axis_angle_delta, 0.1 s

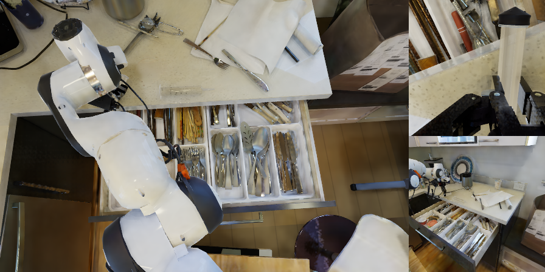R 650 416 16, 0 1 -100, 27 96 1, 20. Camera 275 83 858, 28 2 -96, 7 -100 0

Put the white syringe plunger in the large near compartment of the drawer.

position: -0.2 -0.2 0.1; rotation: -0.83 0.53 -0.19 0.5; gripper: 0.0
